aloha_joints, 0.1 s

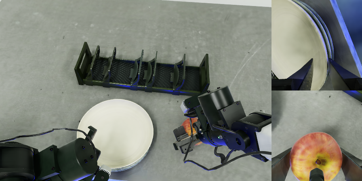R joints 34 82 38 -16 1 1, 270 -127 37, 41 26 -88, 54 -84 1, 68. L joints -68 64 28 -28 -22 52, 152 111 57, 49 -24 -84, -76 35 -55, 23. Camera -36 -19 623, 58 8 -81, 14 -99 0
[-1.182, 1.116, 0.488, -0.490, -0.378, 0.914, 0.26, 0.596, 1.429, 0.664, -0.272, 0.025, 0.010, 0.78]

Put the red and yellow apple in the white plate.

[-1.206, 1.083, 0.513, -0.572, -0.385, 0.889, 0.33, 0.606, 1.358, 0.731, -0.403, 0.030, 0.023, 0.31]
